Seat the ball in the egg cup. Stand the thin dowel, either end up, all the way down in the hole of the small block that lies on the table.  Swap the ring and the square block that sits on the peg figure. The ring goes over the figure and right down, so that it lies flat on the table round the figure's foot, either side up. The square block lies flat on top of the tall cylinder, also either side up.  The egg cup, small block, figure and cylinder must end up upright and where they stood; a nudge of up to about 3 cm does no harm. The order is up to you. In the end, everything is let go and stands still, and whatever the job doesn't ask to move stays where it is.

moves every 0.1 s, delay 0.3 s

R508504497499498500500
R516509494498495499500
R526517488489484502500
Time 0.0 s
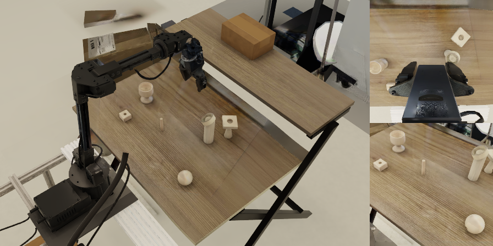C548 R502705475517598510436503577052

R534524482481475506500
R538529482478470510500
R540531482477467512500
R539531483479467514500
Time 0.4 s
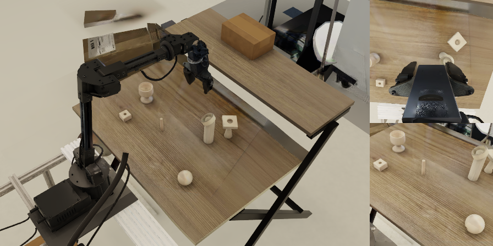C548 R509708471512599502420509559052

R538532484481468516500
R528534489487480511500
R517536495493492507500
R508529497496496504500
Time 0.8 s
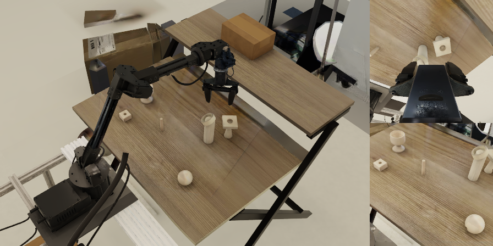C548 R522716466501598479401504516052

R503522496497498502500
R501513496
R502506497
R502505497
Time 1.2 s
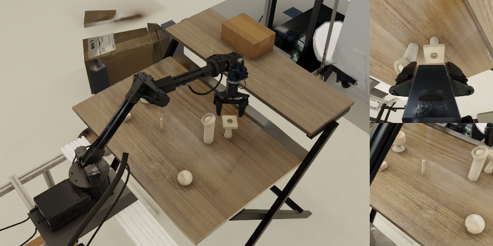C548 R528726465496596471400496503052

R502505497
R502505497
R502505497
R501503498
R501502498
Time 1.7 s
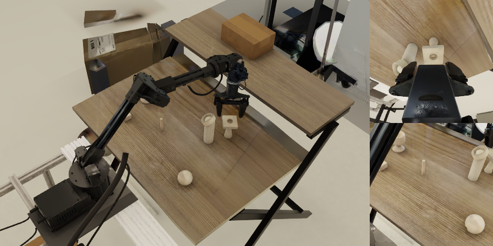C548 R528727465496595471400497502052

hold
hold
hold
hold
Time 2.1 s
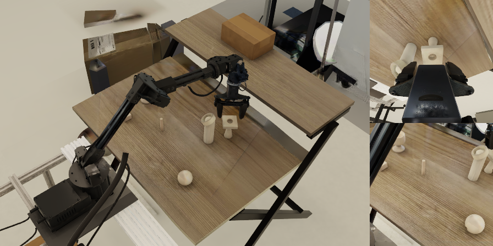C548 R529728464496595470400497502052

R500502502
R499504504500501499500
R499505506
R498504505
R498504504
R499505503
R499505502
R499506502
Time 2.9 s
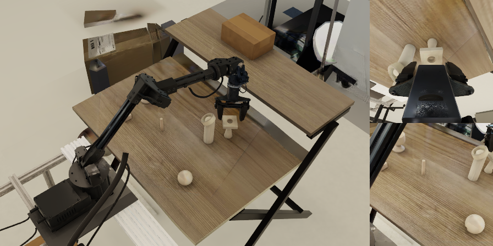C548 R529730464496595470400497502052

R498507502
R498506502
R499506502500500500500
R499506502
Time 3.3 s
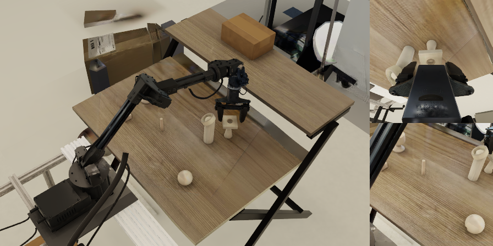C548 R529732464497595470400497502052

R498506502
R498504502
R498503503
R499501502500501499460
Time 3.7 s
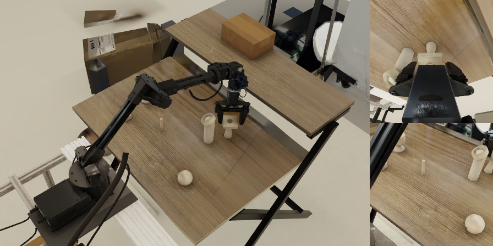C548 R529734464497595470400497501052

R499501502500501499460
R499500503500501500460
R498501502500501500460
R499500502500501499460
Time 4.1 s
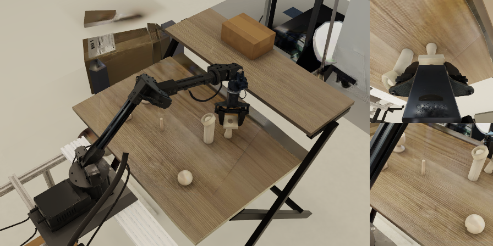C548 R529735464497595470400497501043

R499500502
R499500502
hold
hold
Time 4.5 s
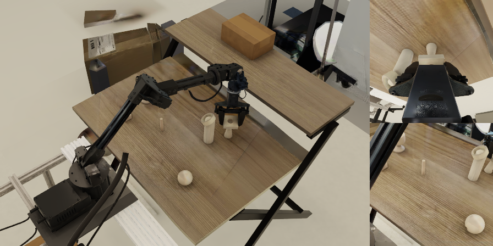C548 R529735464497595470400497502043

R500490501501501499490
R501480501501502498490
R502469496501504498490
R503463491501506499490
R498462486502511499490
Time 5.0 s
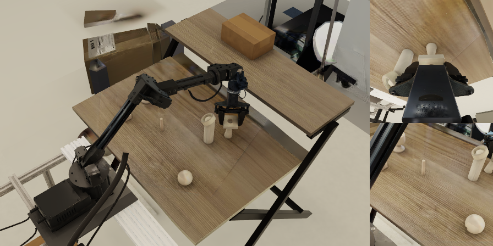C548 R529735464496595469400497503043

R492463483503514500490
R489477470502517500490
R488491461502519498490
R484512453501523499490
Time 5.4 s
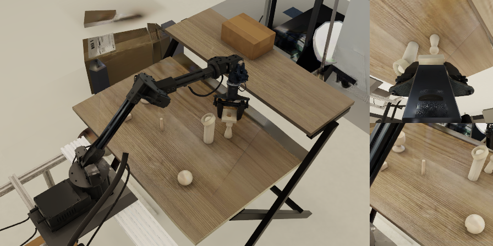C548 R527725462493595468401496511043

R481527449500527499490
R483541459498525501490
R488549471497522502490
R493546485498514502490
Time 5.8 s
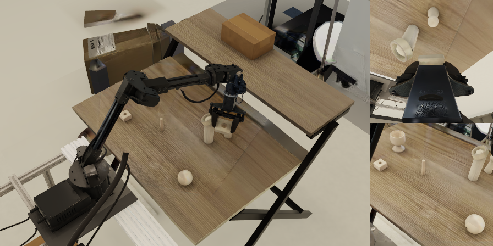C548 R521728445485595471410499543043

R495537495500505502490
R497527498501502502490
R499516498
R500509499
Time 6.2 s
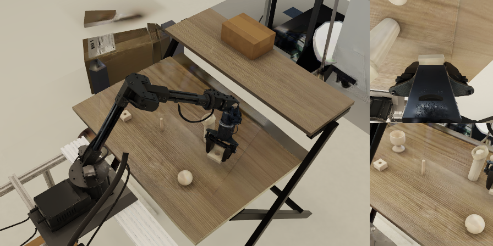C548 R518742438481594472419502559043

R499504499
R500502499501502501514
R500501499501502501510
R500501499501502501508
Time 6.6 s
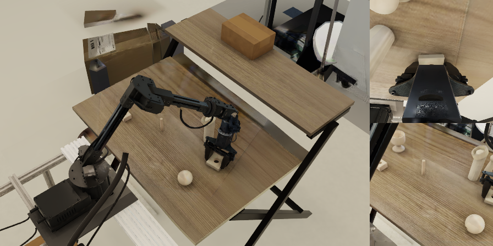C548 R518749438480594472419501559043

hold
hold
hold
hold
